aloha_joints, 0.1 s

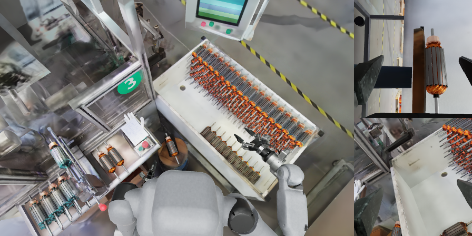R joints -118 43 84 123 73 -30 -40, 371 -289 496, 69 66 -28, 55 -74 -38, 88. L joints -90 84 152 -48 -82 5 72, 224 184 41, 97 -24 0, 0 0 100, 88. Camera 73 28 1475, 33 2 -94, 9 -100 1
[-1.579, 1.467, 2.661, -0.842, -1.434, 0.092, 1.255, 1.00, -2.053, 0.750, 1.470, 2.150, 1.268, -0.525, -0.695, 1.00]

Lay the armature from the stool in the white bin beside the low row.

[-1.579, 1.467, 2.661, -0.842, -1.434, 0.092, 1.255, 1.00, -1.911, 0.668, 1.264, 2.161, 1.402, -0.519, -0.642, 1.00]
